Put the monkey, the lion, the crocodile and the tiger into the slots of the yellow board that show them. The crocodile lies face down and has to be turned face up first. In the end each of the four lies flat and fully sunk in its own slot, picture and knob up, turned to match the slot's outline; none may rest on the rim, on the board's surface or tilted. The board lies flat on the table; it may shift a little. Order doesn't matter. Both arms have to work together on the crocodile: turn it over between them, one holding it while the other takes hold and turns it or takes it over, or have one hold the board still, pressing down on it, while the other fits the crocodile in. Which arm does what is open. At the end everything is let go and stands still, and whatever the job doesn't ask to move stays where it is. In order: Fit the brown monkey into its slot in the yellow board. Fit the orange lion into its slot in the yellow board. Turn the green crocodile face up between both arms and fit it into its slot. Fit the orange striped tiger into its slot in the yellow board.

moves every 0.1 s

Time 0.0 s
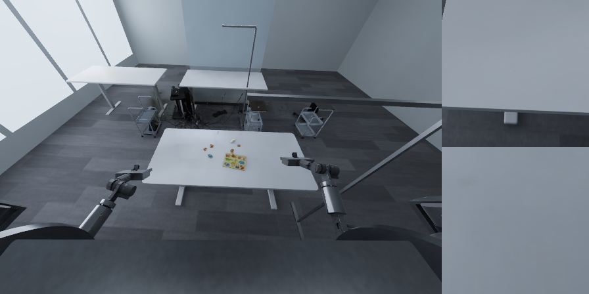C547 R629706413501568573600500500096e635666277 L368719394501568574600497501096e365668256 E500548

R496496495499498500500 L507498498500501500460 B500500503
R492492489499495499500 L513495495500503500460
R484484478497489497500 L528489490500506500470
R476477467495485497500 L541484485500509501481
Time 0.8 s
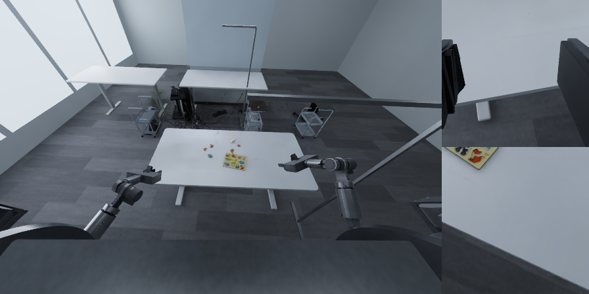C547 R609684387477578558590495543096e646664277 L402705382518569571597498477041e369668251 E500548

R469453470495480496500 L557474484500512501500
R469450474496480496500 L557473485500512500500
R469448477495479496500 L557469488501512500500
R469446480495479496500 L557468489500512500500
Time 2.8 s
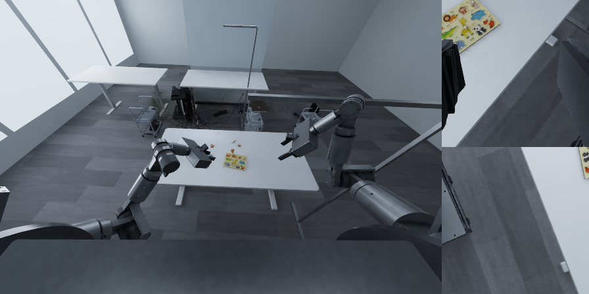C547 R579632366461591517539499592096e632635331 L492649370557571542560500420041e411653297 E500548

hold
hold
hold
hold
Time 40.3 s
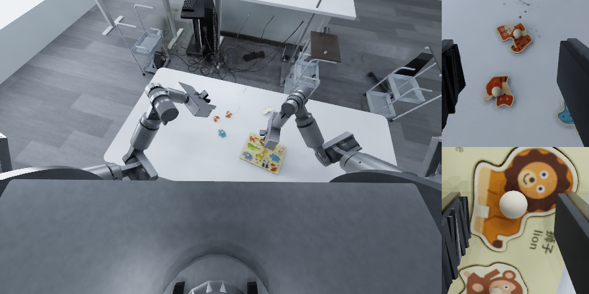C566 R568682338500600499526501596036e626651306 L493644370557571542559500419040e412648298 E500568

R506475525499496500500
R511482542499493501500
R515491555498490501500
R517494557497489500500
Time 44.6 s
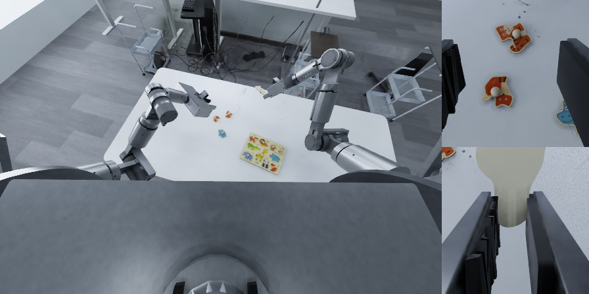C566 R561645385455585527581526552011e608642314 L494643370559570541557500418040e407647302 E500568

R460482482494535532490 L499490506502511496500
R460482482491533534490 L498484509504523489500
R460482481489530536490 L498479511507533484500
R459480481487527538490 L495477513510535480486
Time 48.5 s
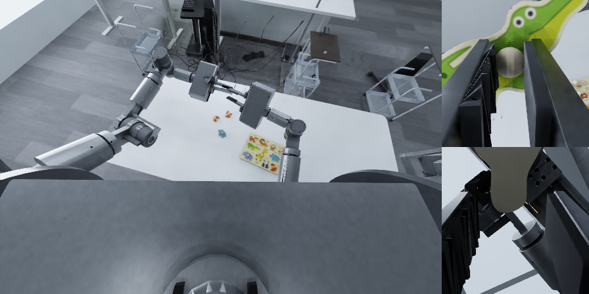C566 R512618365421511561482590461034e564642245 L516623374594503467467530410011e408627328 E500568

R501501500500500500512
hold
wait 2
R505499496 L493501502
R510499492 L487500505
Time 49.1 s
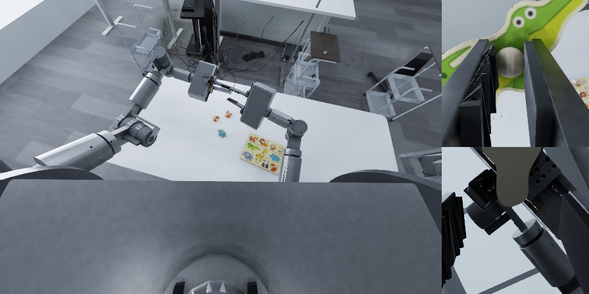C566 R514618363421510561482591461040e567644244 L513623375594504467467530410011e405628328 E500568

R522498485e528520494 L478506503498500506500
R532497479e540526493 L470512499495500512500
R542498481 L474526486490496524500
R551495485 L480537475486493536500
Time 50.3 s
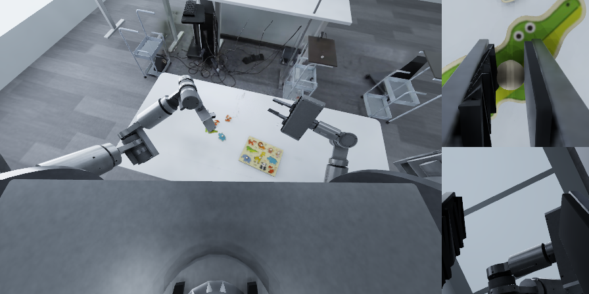C566 R558623354421510561482590461040e621662242 L491674348520598494551485415011e411634318 E500568

R500498500 L492538477504478525500
L497541484504485517500
L497530492502492509500
L500517498
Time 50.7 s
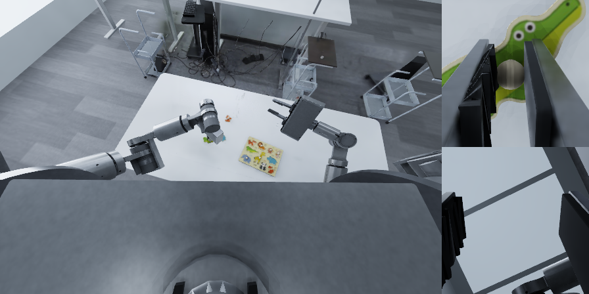C566 R558623354421511561482590461040e621662242 L489689343499600501568501427011e420635311 E500568

L500508500
hold
Le497498504
Le497498504
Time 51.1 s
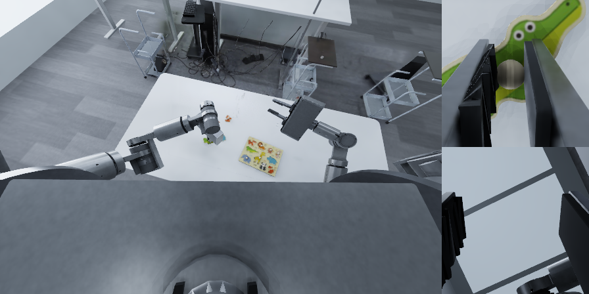C566 R558623354421510561482590461040e621662242 L489691343499600501568501427011e419635311 E500568

hold
hold
hold
hold
hold
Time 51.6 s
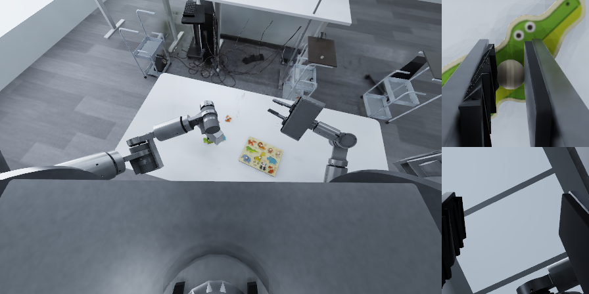C566 R558623354421511561482590461040e621662242 L489691343499600501568501427011e419635311 E500568

hold
hold
R500502500e500502499 Le500502501
R500503500e500503499 Le500502501
R500502499e499504501 Le500503501
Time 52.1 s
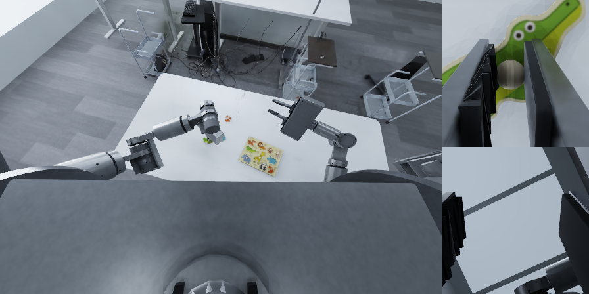C566 R558624354421511561482590461040e621662242 L489690343499600501568502427011e419635311 E500568

R500503500e499505500 Le500504501
R500503500e500505501 Le500503501
R500503500e500506501 Le501504501
R500504500e500504500 Le501503501
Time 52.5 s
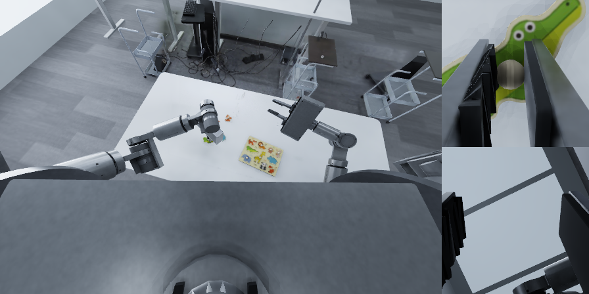C566 R558624354421511561482590461040e621662242 L489689343499600501568502427011e419635312 E500568

R500503500e500504500 Le500503501
R500503500e500505501 Le501503501
R500503500e500506502 Le501504502
R500503500e500504501 Le500503501
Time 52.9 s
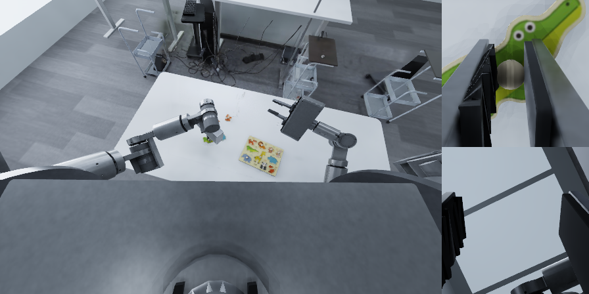C566 R559624354421511561482590461040e621662242 L489688343499600501568501427011e419635312 E500568

R500503500e499504501 Le500503501
R500503500e499505501 Le501503501
R500503500e500506502 Le501504502
R500503500e500505501 Le500504501
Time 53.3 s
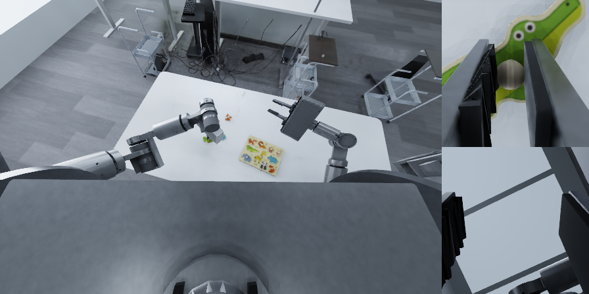C566 R558624354421511561482590461040e621662242 L489687343499600501568501427011e420635312 E500568

R500503500e500504501 Le501503501
R500503500e500505501 Le501503501
R499503500e499506502 Le501504502
R500503500e500505501 Le500503501
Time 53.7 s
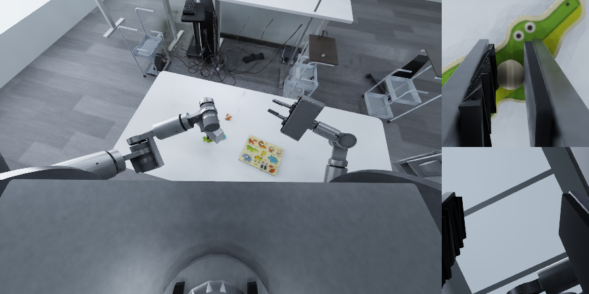C566 R558624354421511561482590461040e621662242 L489686343499600501568502427011e420634312 E500568

R500503500e500504501 Le500503501
R500502500e500504501 Le501503501
Re500504502 Le500503501
Re499504502 Le500503502
Re499504502 Le500503501
Re500504502 Le500503501
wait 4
B500496494
B499491489
B498486484
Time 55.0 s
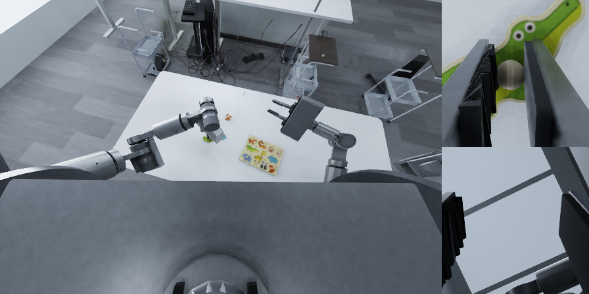C566 R558624354421511561482590461040e621662241 L489686343499600501568501427011e420634312 E500568

B497482484
B497480480
B497479479
B497479479
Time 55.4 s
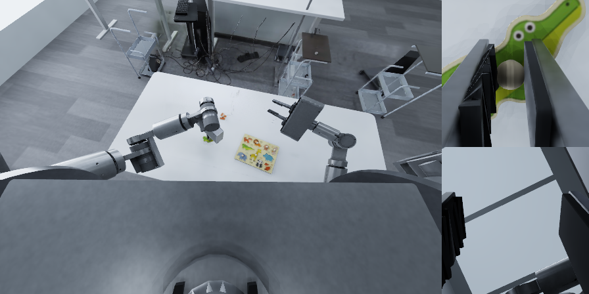C566 R558624354421511561482590461040e621662241 L489686343499600501568501427011e420634312 E500568

B497479478
B497479478
B497479478
B497479479
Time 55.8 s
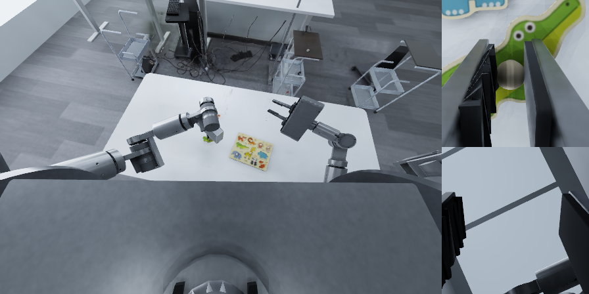C566 R558624354421511561482590461040e621662241 L489686343499600501568501427011e420634312 E500568

B497479479
B497479479
B496479479
B496479478
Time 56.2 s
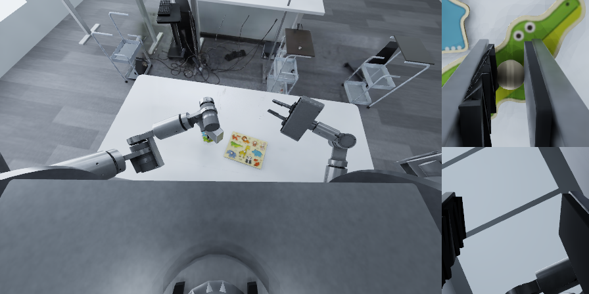C566 R558624354421511561482590461040e621662241 L489686343499600501568501427011e420634312 E500568

B496479478
B496479478
B495479478
B495479479
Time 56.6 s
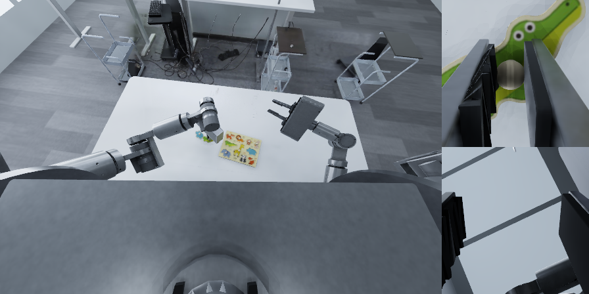C566 R558624354421511561482590461040e621662241 L489686343499600501568501427011e420634312 E500568

B494479479
B494479479
B494479478
B494480478
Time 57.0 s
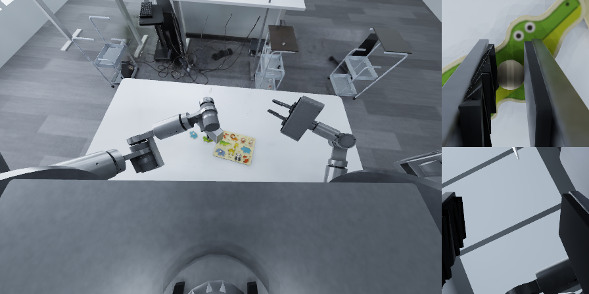C566 R558624354421511561482590461040e621662241 L489686343499600501568501427011e420634312 E500568

B494480478
B494480478
B494479478
B494479479
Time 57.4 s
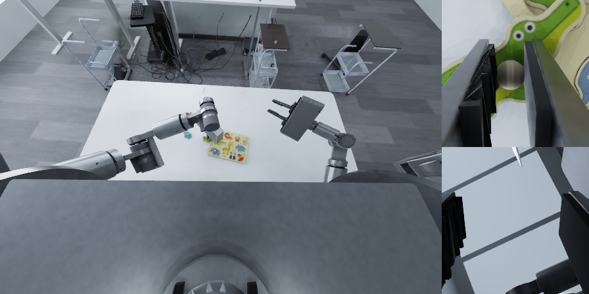C566 R558624354421511561482590461040e621662241 L489686343499600501568501427011e420634312 E500568

B495479479
B495479479
B495479478
B495484484
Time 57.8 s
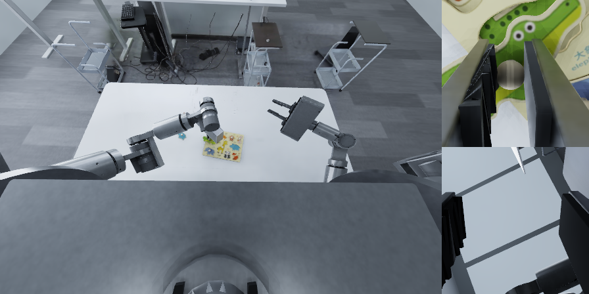C566 R558624354421511561482590461040e620662241 L489686343499600501568501427011e419634312 E500568

B496489489
B497493494
hold
hold
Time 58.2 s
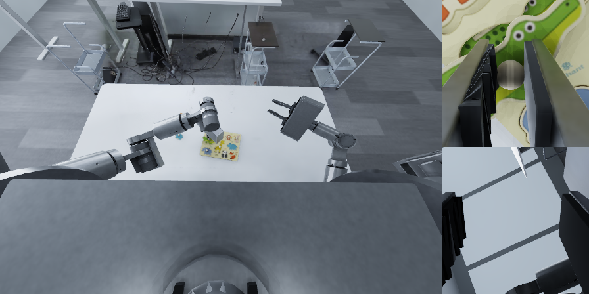C566 R558624354421511561482590461040e621662241 L489686343499600501568501427011e420634312 E500568

hold
hold
L503505499500501500500
L506510498500502500500
L505512498
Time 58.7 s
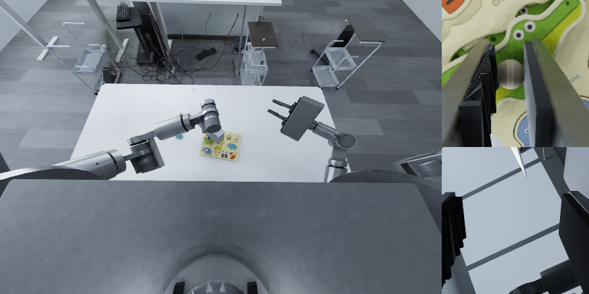C566 R558624354421511561482590461040e621662241 L490689343499600501567501426011e420634312 E500568

L503513499500501500500
L501510499
L500507499e496498506
L500505500e496497508
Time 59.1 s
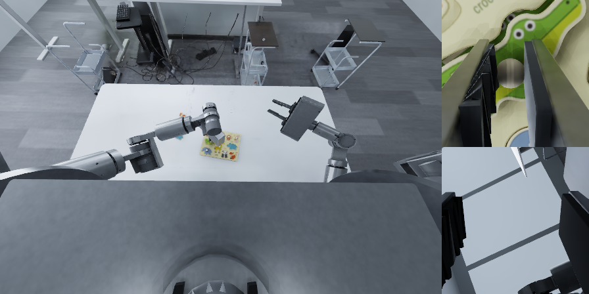C566 R558624354421511561482590461040e621662241 L491692342499600501567501425011e420634312 E500568

L499503502
L500503500
L500503500
L499503500
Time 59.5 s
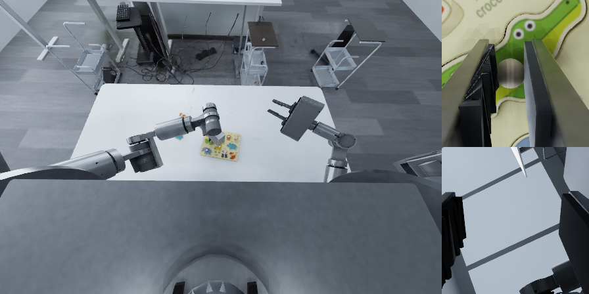C566 R558624354421511561482590461040e621662241 L491693342499600501567501425011e419634313 E500568

hold
hold
hold
L500501500500501500521
L500501500500501500521
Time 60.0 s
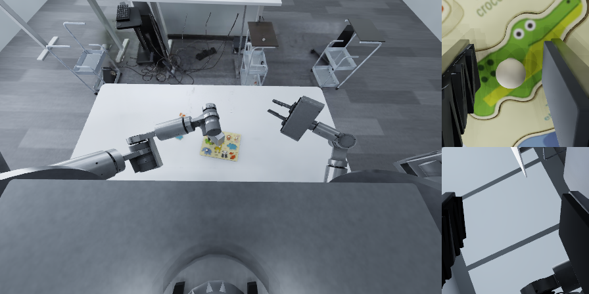C566 R558624354421511561482590461040e621662241 L491693342499600501566501425030e419634313 E500568

hold
hold
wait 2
L500494500
L500488500
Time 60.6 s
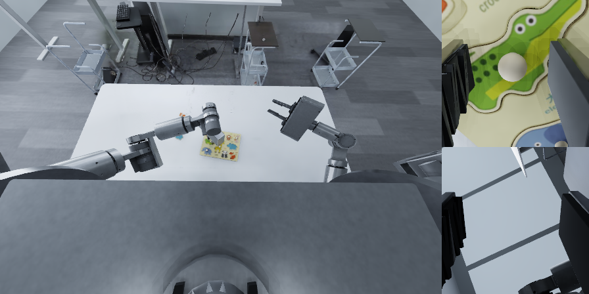C566 R558624354421511561482590461040e621662241 L491691342499600501566502425032e418634314 E500568

L493482507500497500500
L486478514500495500500
L475486525500492500500
L464495534500488499500
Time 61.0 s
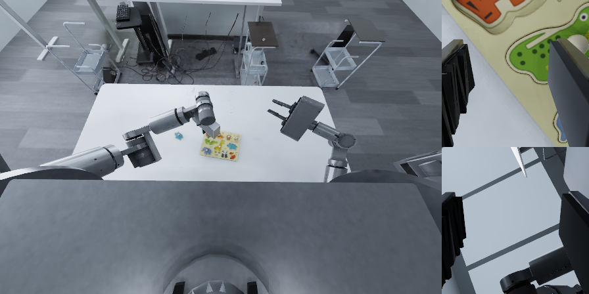C566 R558624354421511561482590461040e621662241 L482685350499600500573501432032e414633318 E500568

L460498536500484499500
L459500537500483500500
L459501538500483500500
L458500538500482500500
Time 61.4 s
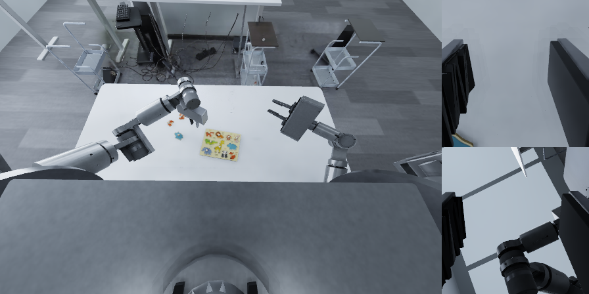C566 R558624354421511561482590461040e621662241 L464684367499600500589501454032e403633323 E500568

L458500537500482499500
L459500537500483499500
L463500534500487500500
L467500530500491500500
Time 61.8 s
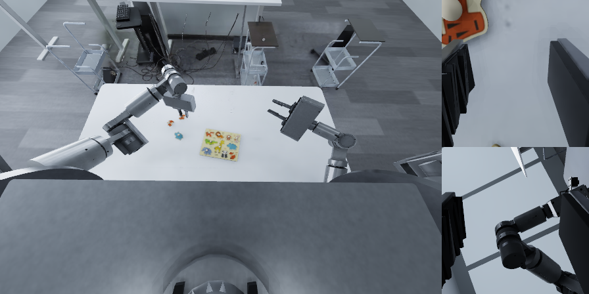C566 R558624354421511561482590461040e621662241 L447684383500600500597500475032e394631328 E500568

L478500520500494500500
L487500511501497500500
L494500505
hold
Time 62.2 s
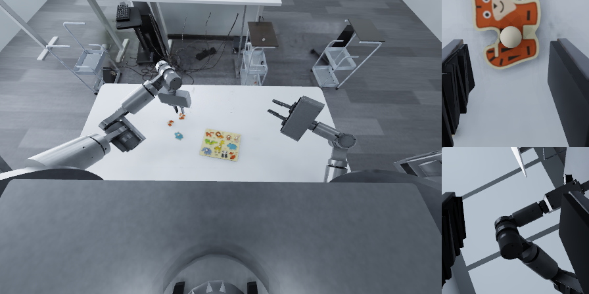C566 R558624354421511561482590461040e621662241 L442684387500600501598500479032e391630330 E500568

hold
hold
L500507500
L500513500
L500517500499499500500
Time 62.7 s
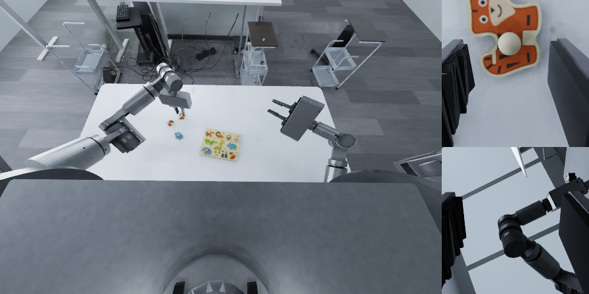C566 R558624354421511561482590461040e621662241 L442688387500600500598500479032e391631329 E500568

L500518500
L500514499
L500511499
L500508500
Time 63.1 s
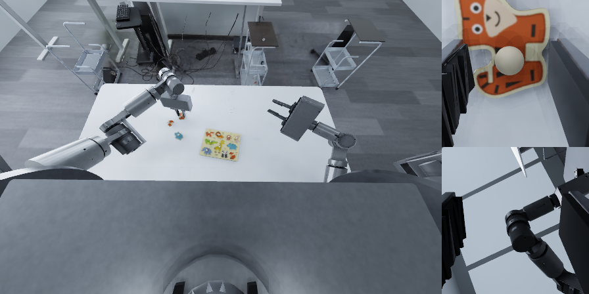C566 R558624354421511561482590461040e621662241 L442693387500600500598500480032e391632328 E500568

L500506500
L500503499500500500468
L500501499500500500468
L500501500500500500489
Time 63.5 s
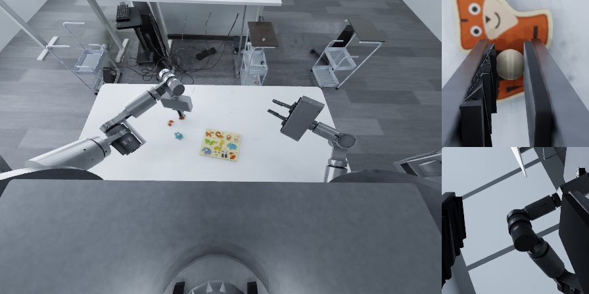C566 R558624354421511561482590461040e621662241 L442694387500600500598500480011e391632328 E500568

L499501500500500500489
L500501500500500500489
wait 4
L500493500500500500508
L500485500
L513481491500510500500
L525480483500520500500
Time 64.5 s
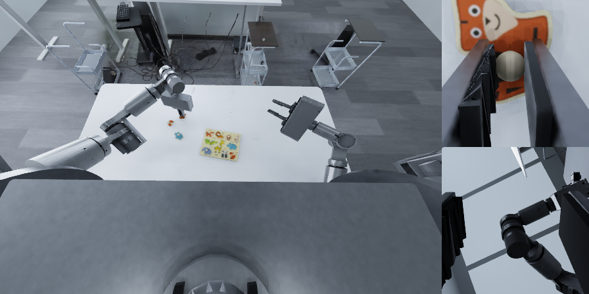C566 R558624354421511561482590461040e621662241 L446688384500600500595500469011e392631328 E500568

L536489476500532500500
L544497469500542500500
L542500469500544500500
L540500472500545500500
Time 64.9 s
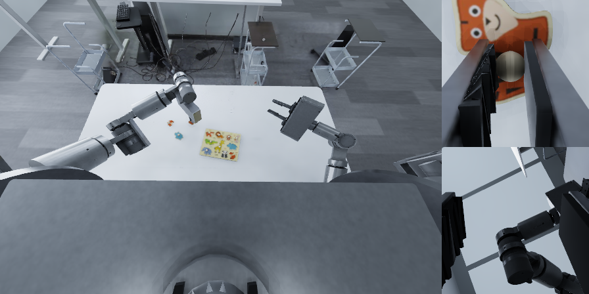C566 R558624354421511561482590461040e621662241 L464686371500600499557500418011e400629328 E500568

L540500472500545500500
L541500471500545500500e525496494
L540501471500539500500e527497492
L540503470500533499500
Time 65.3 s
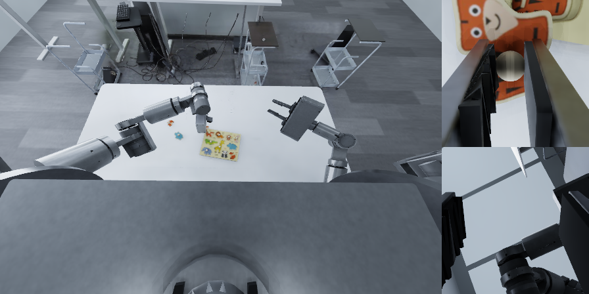C566 R558624354421511561482590461040e621662241 L482686358500600500495500400011e410627326 E500568

L526506481500521500500
L512509492500509500500
L505506497500504500500
L501502499
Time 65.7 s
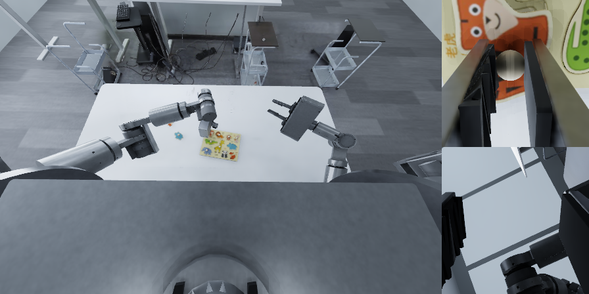C566 R558624354421511561482590461040e621662241 L487688354500600500480500402011e414626324 E500568

hold
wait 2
L500507500
L500513500
L499510499
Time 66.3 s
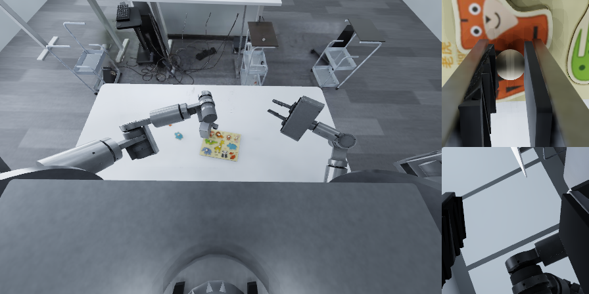C566 R558624354421511561482590461040e621662241 L487691354500600500480500402011e414627324 E500568

L499506499
L500505500
L500504500
L500503500
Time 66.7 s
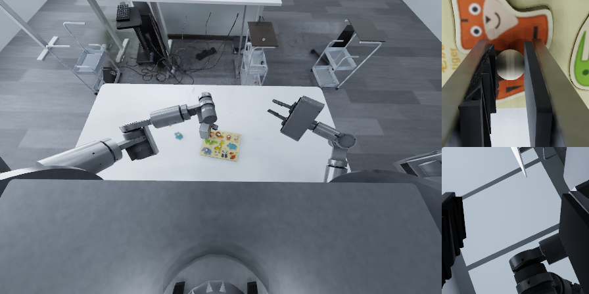C566 R558624354421511561482590461040e621662241 L487693354500600500480500402011e414627323 E500568

L500503500
L500503500
hold
hold
hold
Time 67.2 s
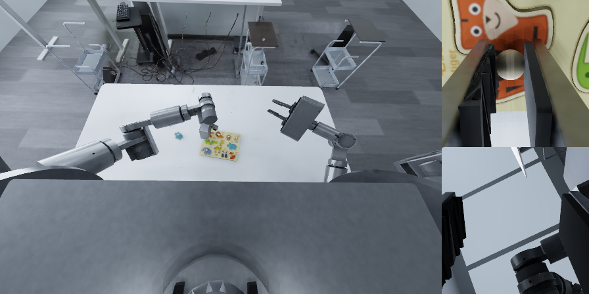C566 R558624354421511561482590461040e621662241 L487693354500600500480500402011e414628323 E500568

L500500500500499500520
L500500500500499500520
L500501500500500500505
hold
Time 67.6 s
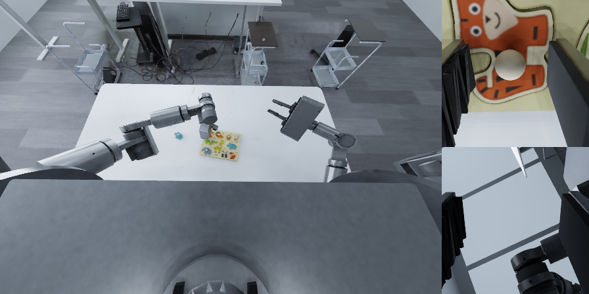C566 R558624354421511561482590461040e621662241 L487693354500600500480500402031e414627323 E500568

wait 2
L500492500
L500484500
L507467498500500497540
L513453496499500495540
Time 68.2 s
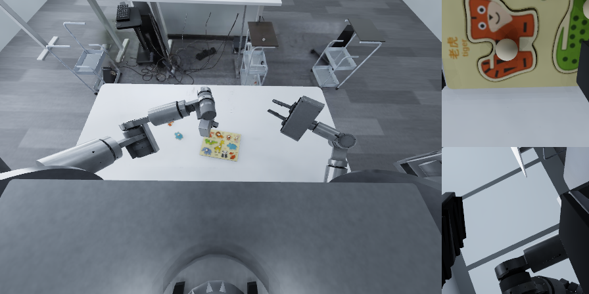C566 R558624354421511561482590461040e621662241 L489682353502600499480499402065e416625325 E500568

L528453492499500493538
L542456487499500491524
L543461486499500492505
L542465486499500493500
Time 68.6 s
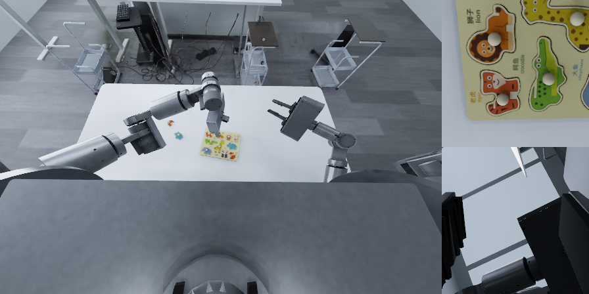C566 R558624354421511561482590461040e621662241 L506664347514599497481500402096e424618326 E500568

L529477490499500496500
L517487494500500498500
L508494497e502493504
L501499500e498496505
